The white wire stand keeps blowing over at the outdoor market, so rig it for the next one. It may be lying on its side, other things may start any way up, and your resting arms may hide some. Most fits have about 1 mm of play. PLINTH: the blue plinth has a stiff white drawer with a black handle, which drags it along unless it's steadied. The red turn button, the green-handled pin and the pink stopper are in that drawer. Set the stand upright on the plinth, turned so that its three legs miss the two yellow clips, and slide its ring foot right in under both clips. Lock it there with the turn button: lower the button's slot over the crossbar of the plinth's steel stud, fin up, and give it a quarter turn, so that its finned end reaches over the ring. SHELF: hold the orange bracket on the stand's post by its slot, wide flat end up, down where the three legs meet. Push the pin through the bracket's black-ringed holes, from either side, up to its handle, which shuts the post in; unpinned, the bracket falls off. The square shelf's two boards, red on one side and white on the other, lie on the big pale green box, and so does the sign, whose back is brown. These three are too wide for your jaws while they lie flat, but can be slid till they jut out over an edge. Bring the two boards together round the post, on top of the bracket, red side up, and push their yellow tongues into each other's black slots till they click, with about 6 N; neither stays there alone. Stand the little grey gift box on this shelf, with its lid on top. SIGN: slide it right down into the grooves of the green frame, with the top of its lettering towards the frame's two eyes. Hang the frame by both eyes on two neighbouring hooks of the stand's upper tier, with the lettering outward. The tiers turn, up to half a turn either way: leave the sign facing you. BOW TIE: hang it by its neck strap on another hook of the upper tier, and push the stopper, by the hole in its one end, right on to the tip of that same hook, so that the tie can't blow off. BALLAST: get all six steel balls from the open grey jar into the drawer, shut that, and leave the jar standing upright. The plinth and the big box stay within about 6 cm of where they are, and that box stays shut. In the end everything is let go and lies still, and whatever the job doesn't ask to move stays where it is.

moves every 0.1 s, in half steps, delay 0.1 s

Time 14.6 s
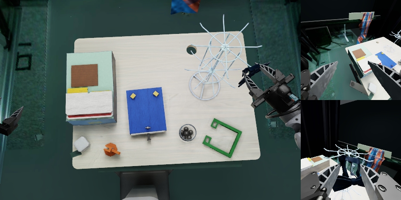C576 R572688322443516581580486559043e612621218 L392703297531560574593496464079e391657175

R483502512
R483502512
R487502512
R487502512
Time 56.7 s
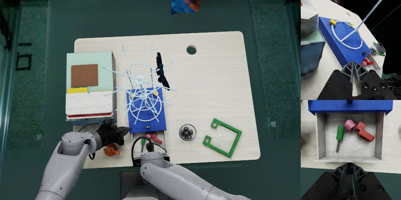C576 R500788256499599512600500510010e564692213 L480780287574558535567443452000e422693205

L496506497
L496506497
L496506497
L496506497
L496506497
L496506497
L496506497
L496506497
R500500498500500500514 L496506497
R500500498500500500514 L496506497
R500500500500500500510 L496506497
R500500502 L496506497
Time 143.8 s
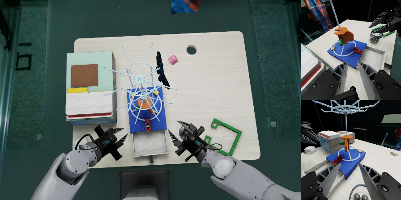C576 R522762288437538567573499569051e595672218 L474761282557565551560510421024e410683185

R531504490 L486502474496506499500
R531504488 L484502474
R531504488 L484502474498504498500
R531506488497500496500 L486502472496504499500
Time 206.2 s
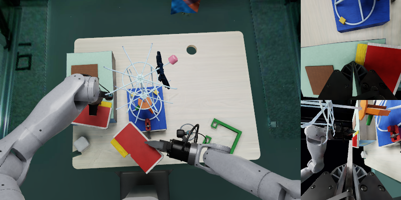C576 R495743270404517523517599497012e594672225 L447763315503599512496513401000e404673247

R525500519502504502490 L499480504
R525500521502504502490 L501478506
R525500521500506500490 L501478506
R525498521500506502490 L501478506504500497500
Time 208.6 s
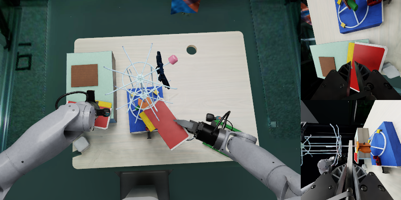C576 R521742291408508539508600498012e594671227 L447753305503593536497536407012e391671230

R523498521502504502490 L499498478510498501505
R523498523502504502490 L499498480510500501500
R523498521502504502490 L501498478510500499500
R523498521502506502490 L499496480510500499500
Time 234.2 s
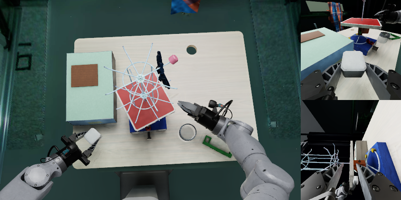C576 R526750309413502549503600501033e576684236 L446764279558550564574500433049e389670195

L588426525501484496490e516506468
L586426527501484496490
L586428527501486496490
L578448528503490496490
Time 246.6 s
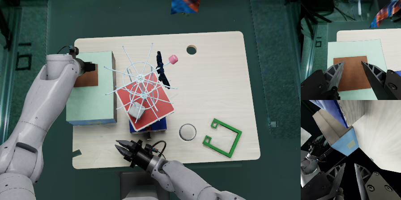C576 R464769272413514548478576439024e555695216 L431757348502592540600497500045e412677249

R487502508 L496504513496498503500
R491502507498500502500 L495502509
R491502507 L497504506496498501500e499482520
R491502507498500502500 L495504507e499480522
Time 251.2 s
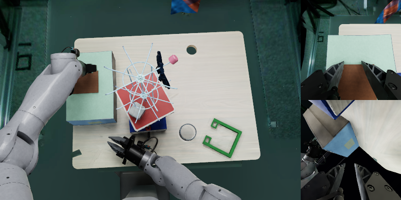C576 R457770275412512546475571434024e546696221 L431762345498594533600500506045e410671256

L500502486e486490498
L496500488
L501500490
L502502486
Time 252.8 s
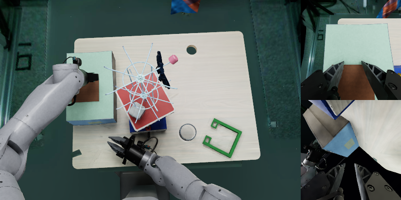C576 R457770275412512546475571434024e546696221 L433763337498594533600500506045e404670251

L502502486
L500502486
L502502486
L502502486
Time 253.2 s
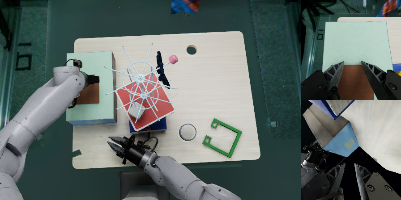C576 R457770275412512546475571434024e546696221 L434762334498594533600500506045e402670249

L502502486
L502500486
L502500486
L502502486
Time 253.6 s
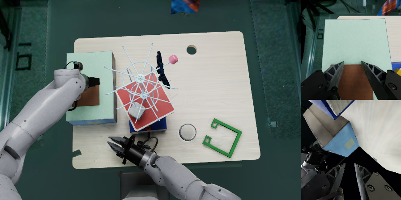C576 R457770275412512546475571434024e546696221 L435762332498594533600500506045e401670248

L500502486
L500502486
L502502486
L502502486
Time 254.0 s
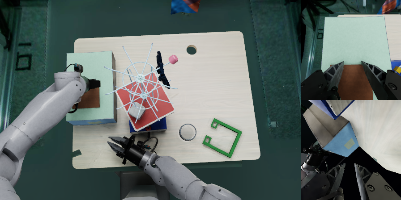C576 R457770275412512546475571434024e546696221 L435762330498594533600500506045e400671246

L502500486
L500500486
L502502486
L502502486
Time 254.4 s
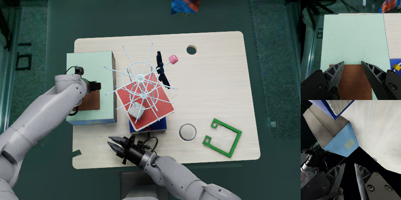C576 R457770275412512546475571434024e546696221 L436762328498594533600500506045e399671245

L502502486
L500500486
L500500486
L502502486
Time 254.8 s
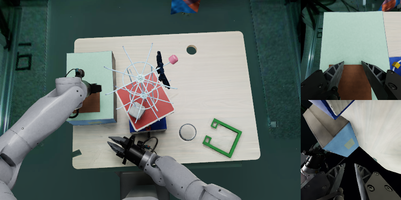C576 R457770275412512546475571434024e546696221 L436762326498594533600500506045e399671244

L502502486
L502502486
L500500486
L502500486
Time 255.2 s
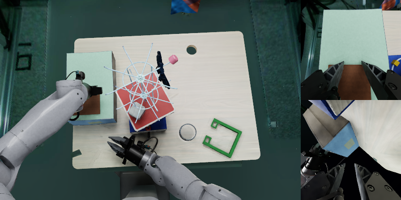C576 R457770275412512546475571434024e546696221 L437763324498594533600500506045e398671242

L502500486
L502502486
L500502486
L500502486
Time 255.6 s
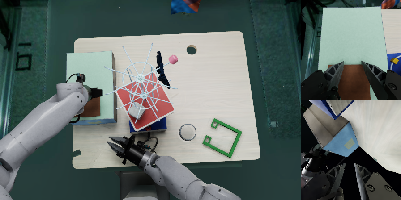C576 R457770275412512546475571434024e546696221 L437762321498594533600500506045e397671241

L502500486
L502500484
L502502486
L500502486
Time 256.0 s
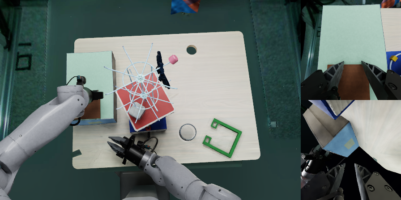C576 R457770275412512546475571434024e546696221 L438762319498594533600500506045e396671240

L502500486
L502502484
L502502486
L500502486
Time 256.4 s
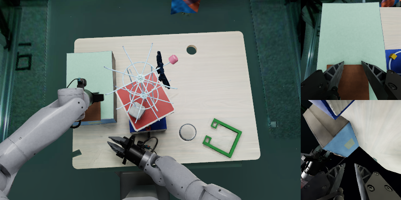C576 R457770275412512546475571434024e546696221 L439762317498594533600500506045e395671239

L502500486
L502502484
L502502484
L500502484
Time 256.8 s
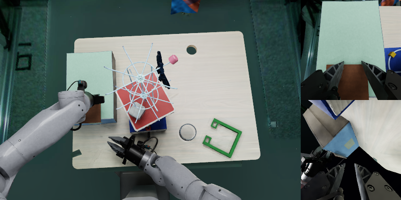C576 R457770275412512546475571434024e546696221 L439762315498594533600500506045e395671238

L502502484
L502502484
L502502484
L502502484
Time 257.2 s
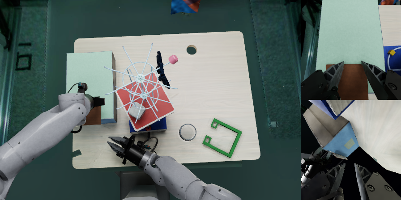C576 R457770275412512546475571434024e546696221 L440762313498594533600500506045e394671236

L502504486
L501504490
L499502494
L497502494
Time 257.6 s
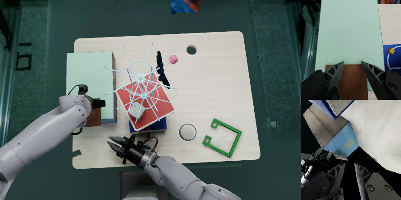C576 R457770275412512546475571434024e546696221 L440762312498594533600500506045e394671236

L499502494
L499502496
L499502496
L499502496
L499502496
L499502496
L499502496
L499502496
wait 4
R509498495504496497500 L500488498
R519496487509492495500 L498476498501502504500
R526498482513492490500 L497468504503502504500
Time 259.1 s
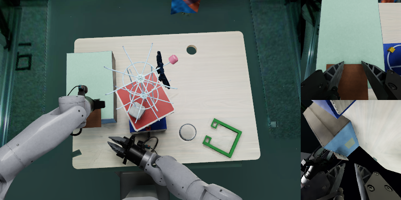C576 R458769275411512544478573436024e548696221 L440761310497595532600502506045e393670235

R528498482515492490500 L499466508504502503500
R520498485509494495500 L497472508
R521500487509494495500 L498484500507506505500
R522498485513492492500 L491488495509508511500
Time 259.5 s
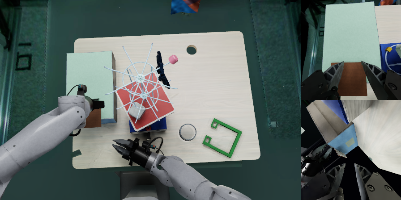C576 R462769272409513541485580441024e555695220 L439756311495593536600504503045e391669234

R528498484515490492500 L494494485508508513500
R528496482515490492500 L496496484508508513500
R519498489509494495500 L499498490505506507500
R519498489509494495500 L496498488505506507494
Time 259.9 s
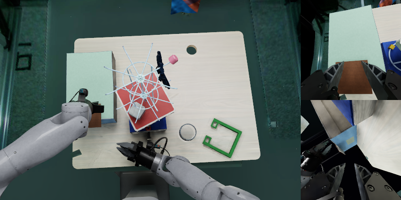C576 R466768269408514537492585448024e559694220 L438755308489591540599512499045e390668233

R522498485513492492500 L492496487508508513494
R528496484513490492500 L495498480508510513500
R528496482513490492500 L496498482508510513500
R517498490509494495500 L496500488505506507500
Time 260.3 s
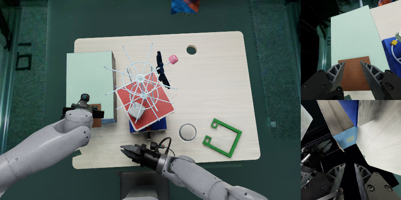C576 R471767266406515532500590457024e565692220 L436754305483587547597523493039e389668231

R517498492509494495500 L498500488505506507500
R522496487513490494500 L494496487510508513500
R531496488515488492500 L495498480510510515500
R527498490515490492500 L495500480508510513500
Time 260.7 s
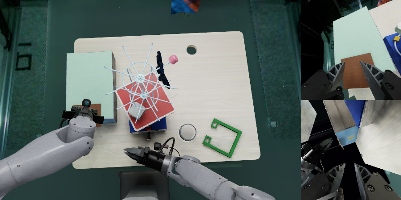C576 R475767263405517527506593465024e569690221 L435754302479582553594532489039e389668230

R525496493515490492500 L495498480508510513493
R527496490515488492500 L493496481510510515493
R529496490517486492500 L495498478510512515500e499508480
R523498493513490494500 L496500482506508511500e502508482
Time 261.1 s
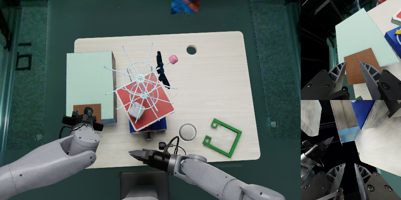C576 R479766261404519522513596475024e573688222 L434753299475577559590541485033e388668228

R524496495513490494500 L493500479506508513500
R527496492515486494500 L494494485512512517500
R532496496517484492500 L495500474510512517500
R522498499511490494500 L496502482506508511500
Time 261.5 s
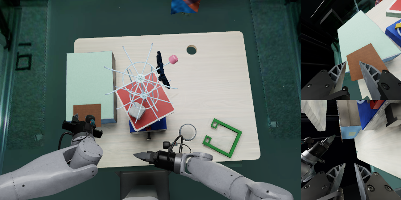C576 R484766259403521515519597487024e577686223 L433752296472569566583552481033e388669225

R522496497511490494500 L496502482506508511495
R525496493515486494500 L492496483510510517495
R532496496519484491500 L491500475511512519500
R520498499511490494500 L496502484506508511500e503508477
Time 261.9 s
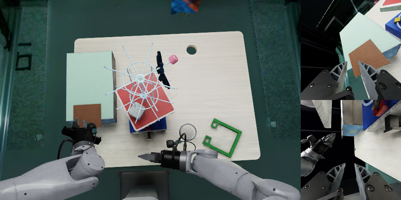C576 R490765258403525507525597501024e581683226 L431751291469560574574564479028e388670222

R520496499511490494500 L496504484506508511500e505510475
R526496495515484494500 L494500485510510515500
R532496498517482494500 L495506476511512519500
R520498501511490494500 L498504486508508511500
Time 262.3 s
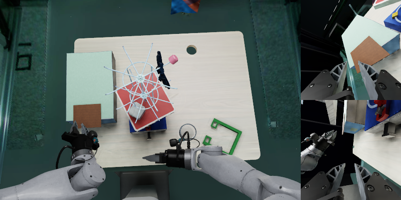C576 R494764257404528500528595513024e584680228 L430751288469551580565573478028e389672219

R518496502511490494500 L502506488505508509500
R524496497515484494500 L501502490510510515500e511516474
R530496500517484494500 L500508484511512519500e514520468
R520496501510490497500 L498510486505506509500
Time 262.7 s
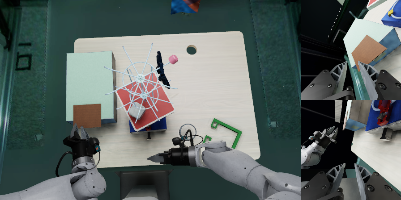C576 R499764257406533494530592525024e587678230 L430751286470543585555580479028e391674216

R520496499510490497500 L501508492506506511500
R526498497515486494500 L503506494510510517500
R530496498517484494500 L504512487510512517500e517518476
R520496499512488496500 L503510492508508511500e512514470
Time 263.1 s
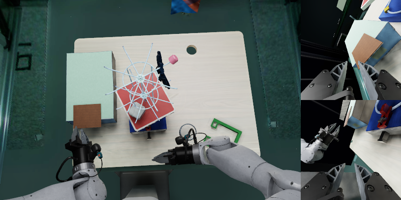C576 R503764256408537488530588536024e589675231 L431752284473534590545587481028e393676213

R520496501512490496500 L501512490506506511500
R526496499513486494500 L505510495508510515500
R530496500515482494500 L507514493510512517500
R521496503512488496500 L505510495508508513500e519516477
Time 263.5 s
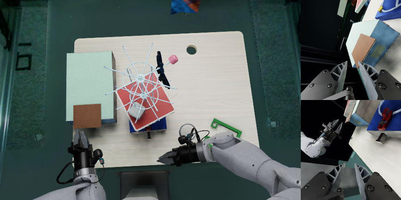C576 R507763255410541483530584545024e591672233 L431754283475528593537591483028e396679210

R521498503512490496500 L506508497505506507500e517512474
R526498499514484496500 L502510498505502507500
R531496502514484496500 L504510499505504509500
R523498505512488496500 L504504501505504505500
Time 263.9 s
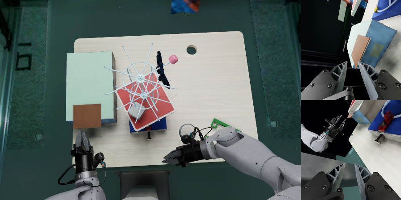C576 R513763255414545477526578557024e593670234 L433756282478521595528595486028e399681207

R525498503512488496500 L504506499503504506500e512508482
R526498501514484498500 L506506501505506507500e515510478
R531498502514484496500 L500510498505504507500
R525498505510488497500 L500508500505502505500
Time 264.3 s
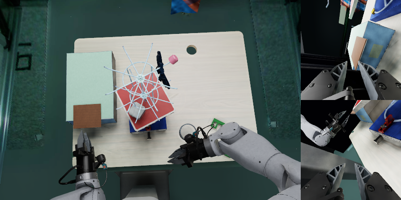C576 R518763255418550473521572566024e595667236 L434757282481517597523596487028e402683205

R525498505510488499500 L504504501505504505500
R529500504514484498500 L508504501505506507500
R533500506514484496500 L506506501505506509500e520510483
R527500507512486496500 L506506503505504507500e519510479
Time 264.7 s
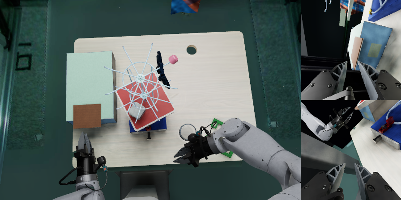C576 R523763256421553469515566573024e595666237 L435758281484513598518598490028e403684204

R527500505510486497500 L498510498503500506500
R529500504510486499500 L504508499505504505500
R531500508512484498500 L504506501505506507500
R531500508512484496500 L506506501505506507500
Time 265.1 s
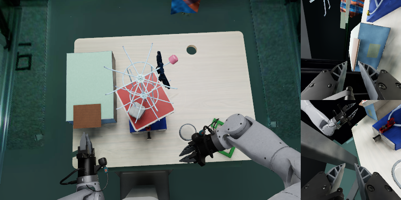C576 R529763256426557464507559580024e596664238 L435760281486510599512599492028e407686202

R529500508512486498500 L504504503505504505495e518508486
R531500508512486498500 L506504503504504503495e518508484
R533502508510484499500 L498506498503500504500
R531500508510484499500 L500504500503502506500
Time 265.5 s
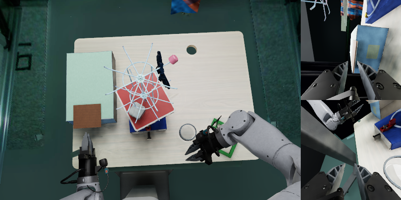C576 R535763257431560460497553585024e597663240 L436761281489506599508600495024e410688201

R517502506506492499500 L500502502
R517500506506492499500 L503502504502502502500
R527502505510486499500 L504502503504502503500e517506490
R531500508512484498500 L506502503505504505500e519508487
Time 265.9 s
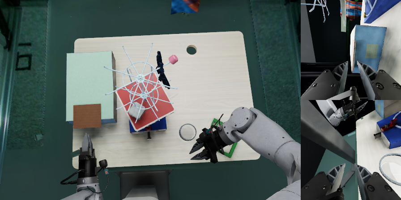C576 R539763259435563458490547587024e597662241 L437761281491504600505600497024e411688201

R531500506510484497500 L500508498
R531500508510484499500 L500506500503502504500
R531502508512484498500 L502504502505504505500
R531504508512486498500 L503504504505504505500
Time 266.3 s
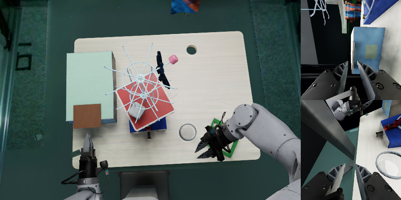C576 R546763260441567456480541589024e597660242 L437762280492502600502600498024e414689199

R529500508510486499500 L506504503503504504500
R519500506506492497500 L504502503e513504488
R519502506506490499500 L503498504e512502486
R525504505510486499500 L494502499
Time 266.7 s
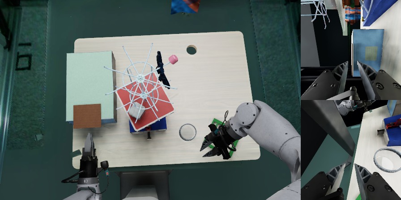C576 R549764261444570455473536589024e598659242 L438763281495500600500600500024e416690199

R529504508510484499500
R529502508510484499500
R519502508506492499500
R519504508506492499500
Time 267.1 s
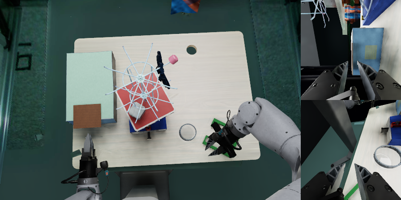C576 R555764262450573454464531588024e598659243 L438763280494500600500600500024e416690198

R525506507510486499500 Le511502489
R527506509510484501500 Le510502487
R527504509510486501500 L494502497
R519504508506492499500
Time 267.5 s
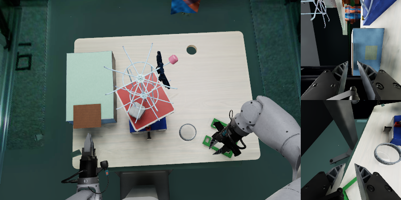C576 R560766263455577454454524586024e598658244 L438763281494500600500600500024e417690197

R519504506506490499500
R525508507508486499500
R526508511510486499500
R526508511510486499500
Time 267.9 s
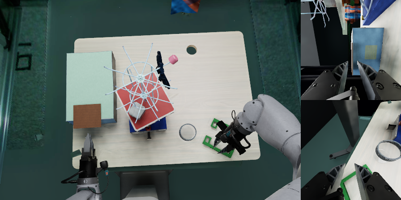C576 R565767265460579454447520582024e597658244 L438763281494500600500600500024e418690196

R519506508508490499500
R519508508506490499500 Le511502489
R525508507508486499500 Le511502489
R526510511510486499500 L496500499
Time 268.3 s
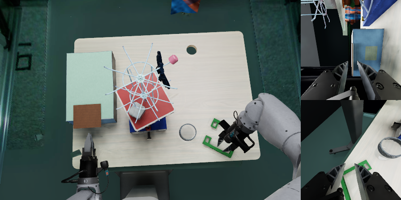C576 R570769266464582455439516578024e597658244 L438763281494500600500600500024e418690196

R525510509508486501500
R521508507506488501500
R519510508506490499500
R521512509508488499500
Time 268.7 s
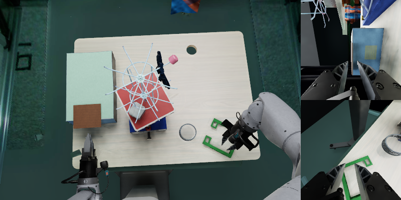C576 R574771268468584457432512573024e597658245 L438763280494501600500600499024e418690195

R524512511508486499500
R524512511508486501500
R519510510508488501500 Le511502492
R519510508506488499500 Le511502491
